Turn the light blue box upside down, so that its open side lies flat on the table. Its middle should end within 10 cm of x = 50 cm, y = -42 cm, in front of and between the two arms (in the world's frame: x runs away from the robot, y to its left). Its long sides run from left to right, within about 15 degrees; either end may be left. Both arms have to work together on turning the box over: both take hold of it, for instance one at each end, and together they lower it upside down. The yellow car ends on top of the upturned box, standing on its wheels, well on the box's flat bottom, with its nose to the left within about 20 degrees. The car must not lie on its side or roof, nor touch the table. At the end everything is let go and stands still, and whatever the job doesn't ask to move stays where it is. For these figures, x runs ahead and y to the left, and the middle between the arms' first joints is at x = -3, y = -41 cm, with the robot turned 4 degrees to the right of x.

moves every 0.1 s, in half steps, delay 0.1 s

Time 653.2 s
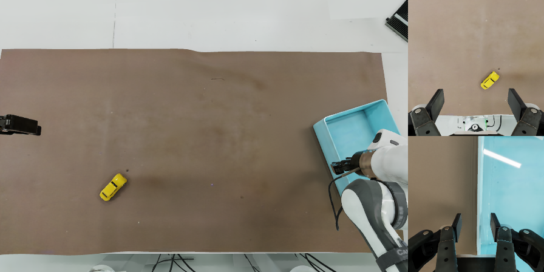C581 R626695257509600504594491532046e609579146 L406628271500600500600500501087e408581153

R501552516
R503550518
R501548516
R501544516
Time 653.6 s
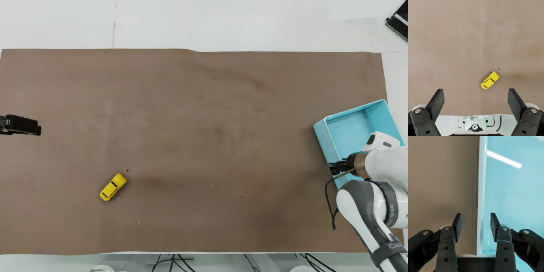C581 R626699257509600504594491533046e610580149 L406628271500600500600500501087e408581153

R501538516
R501536516
R501536516
R500536514
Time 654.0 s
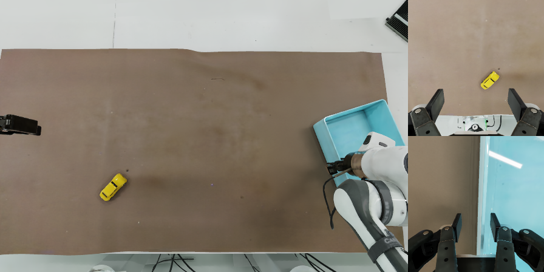C581 R626702257508600504594491533046e610580151 L406628271500600500600500501087e408581153

R500532514
R500526514
R500522514
R500518514498504501460
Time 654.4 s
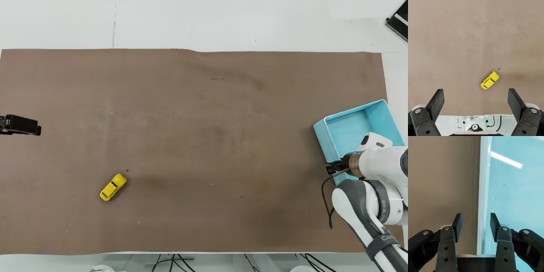C581 R626704257508600504594491533045e611580152 L406628271500600500600500501087e408581153

R500518514498504501460
R500516514498502501460
R502512513498502501474
R500506510498500501490
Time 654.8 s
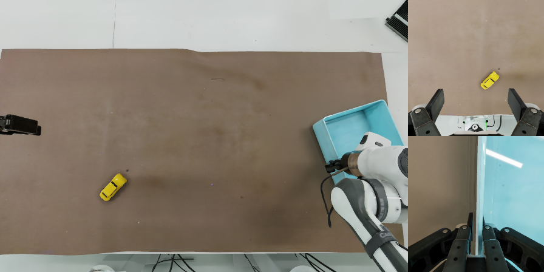C581 R627706258508600503594491532005e611580153 L406628271500600500600500501087e408581153

R497504507498500501495
R496504505
R498504504
R497504502
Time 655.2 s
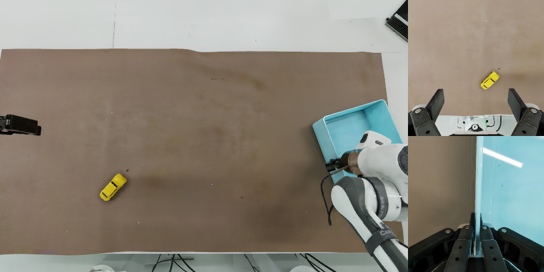C581 R627706259508600503594491532005e611581154 L406628271500600500600500501087e408581153

R497504502
R497504502
R497504502
R497504502
R497504502
R497504502
R497504502
R497504502
R497504502
R497504502
R497504502
R484478499500496500496
R474454494500492500496
R445452487500486500496
R419454478500480500496
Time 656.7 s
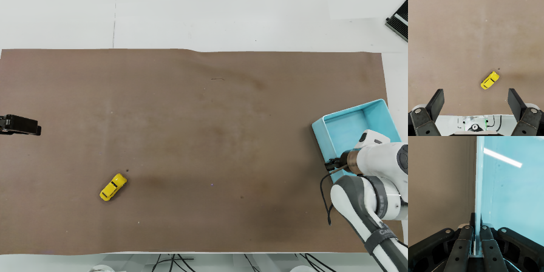C581 R623705260508600502593491535005e611581154 L406628271500600500600500501087e408581153

R402458468500474500496
R423458466501480502496
R425458459503478501496
R425458455504476502496
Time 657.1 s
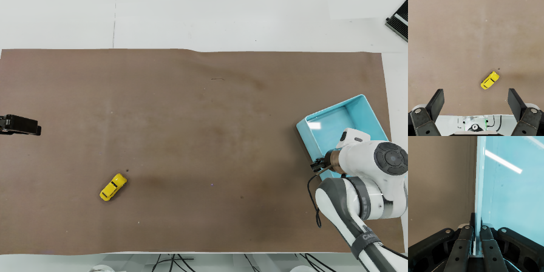C581 R610704259509600502589491545005e609580154 L406628271500600500600500501087e408581153

R416460449504472502496
R430460451504476502496
R427460451504474502496
R425462452504472502496
